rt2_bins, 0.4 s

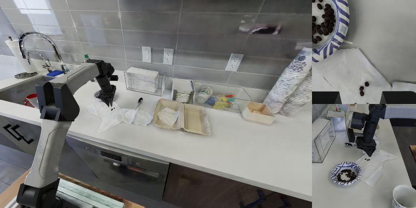R 463 59 48, 23 5 -97, 28 -96 1, 15. Camera 22 -369 482, 76 22 -61, 30 -95 3

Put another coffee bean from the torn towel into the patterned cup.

0 128 128 128 128 128 128 198
